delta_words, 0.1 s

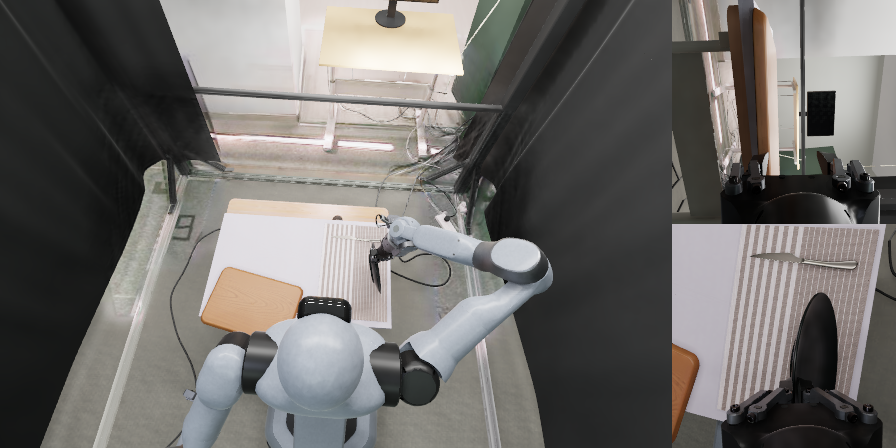R 170 1192 492, -21 98 6, 97 21 9, 7. L -364 1374 238, 28 0 96, 0 -100 -1, 56. Camera 1417, 2 88 48, 100 -3 0

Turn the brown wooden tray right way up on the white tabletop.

R right 1 down 1 away 4 tipaway 2 ccw 5 tipright 4 close 7 L right 2 down 31 tipaway 0 close 1
